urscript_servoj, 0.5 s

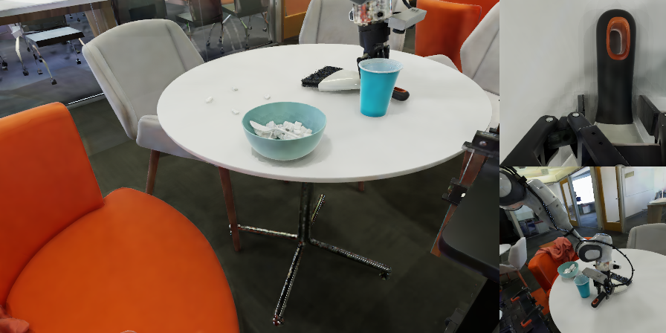R joints -12 49 -12 -106 8 143 -29, 513 -235 21, -21 1 -98, -1 100 1, 56. Camera 175 601 372, 58 -57 -58, -73 -68 -7
servoj([-0.2015, 0.8596, -0.2083, -1.8558, 0.1347, 2.5031, -0.5048])
rq_move(94)

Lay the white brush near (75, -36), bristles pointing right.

servoj([-0.2030, 0.8606, -0.2076, -1.8569, 0.1344, 2.5056, -0.5058])
rq_move(209)
